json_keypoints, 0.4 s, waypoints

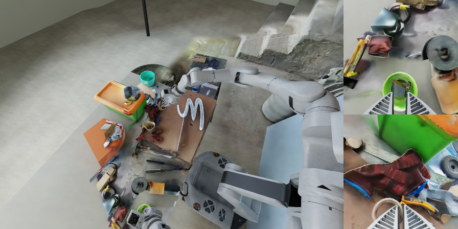R 692 -217 111, 48 12 -87, 61 -76 23, 5. L 427 422 177, 34 4 -94, 11 -99 0, 17. Camera 338 315 1007, 25 -46 -85, -88 -47 0
{"right": {"points": [634.3, -231.4, 215.1, 684.6, -207.3, 108.1, 700.0, -226.6, 114.0]}, "left": {"points": [386.0, 417.9, 290.1, 429.2, 403.8, 177.5, 424.9, 441.0, 177.4]}}

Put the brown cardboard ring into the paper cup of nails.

{"right": {"points": [644.3, -183.8, 246.6, 693.0, -157.1, 139.8, 708.9, -168.2, 146.2]}, "left": {"points": [378.6, 416.8, 306.3, 421.7, 402.0, 193.6, 417.4, 440.3, 193.5]}}
